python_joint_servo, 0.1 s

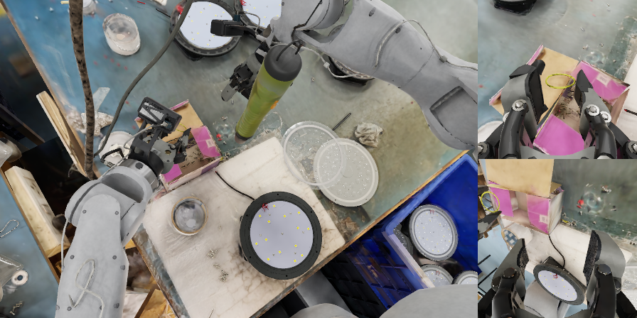R joints -4 -65 12 -52 16 19 75, 552 -105 152, 1 48 -88, 7 -88 -48, 63. L joints 41 -58 -36 -77 43 -27 -18, 547 37 125, 46 -78 -43, -86 -50 0, 29. Camera 329 166 748, 14 -31 -94, -53 -82 19
right.servo_j([-0.067, -1.137, 0.217, -0.904, 0.280, 0.339, 1.311])
right.gripper.move(0.063)
left.servo_j([0.709, -1.015, -0.633, -1.344, 0.749, -0.470, -0.314])
left.gripper.move(0.029)

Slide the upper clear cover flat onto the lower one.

right.servo_j([-0.061, -1.124, 0.208, -0.913, 0.274, 0.372, 1.318])
right.gripper.move(0.076)
left.servo_j([0.724, -0.985, -0.643, -1.375, 0.737, -0.448, -0.327])
left.gripper.move(0.024)
